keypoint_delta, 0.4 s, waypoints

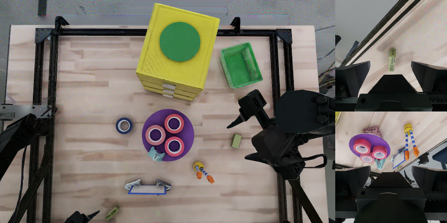R 180 434 -35, -53 80 -29, 50 1 -87, 78. L -204 651 -329, 27 93 23, -71 3 70, 78. Camera 699, 2 100 8, 100 -2 0

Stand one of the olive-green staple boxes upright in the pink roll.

R500500500498500504502500496 L493504495503495512501502498
